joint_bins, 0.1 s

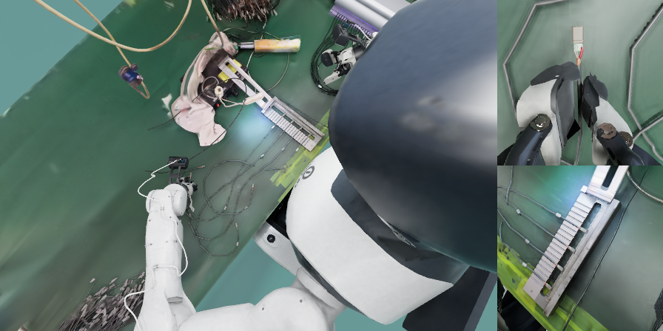R joints -135 -53 147 -114 5 -44 66, 258 -408 224, 59 59 -55, 46 -80 -38, 120. L joints 23 -42 -2 -88 25 -11 -47, 438 200 49, 19 -27 -95, -82 -57 0, 2. Camera 192 121 940, 10 -13 -99, -81 -59 -1

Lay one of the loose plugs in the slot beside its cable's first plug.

128 128 128 128 128 128 128 255 128 125 130 118 130 132 124 0
